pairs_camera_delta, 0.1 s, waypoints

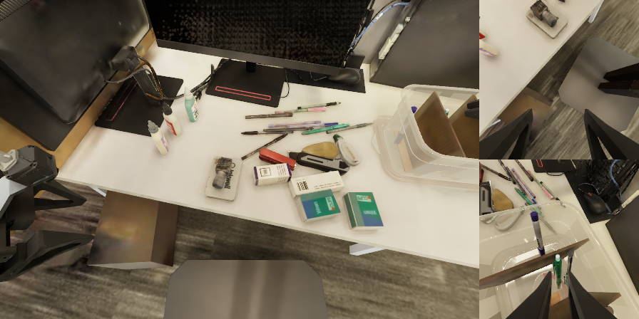R 465 -100 422, -57 -10 82, 51 -82 26, 17. L -218 82 288, 43 23 88, 49 75 -44, 56. Base. Camera 461, 0 -50 -87

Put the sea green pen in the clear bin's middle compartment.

R: position x=+1 y=-3 z=-4 rotation rx=+0.4 ry=-0.3 rz=-0.6 grip=+1 | L: position x=+0 y=+0 z=+0 rotation rx=-0.4 ry=+0.4 rz=+0.0 grip=+1 | base forward=+0 left=+0 turn_left=+0.0
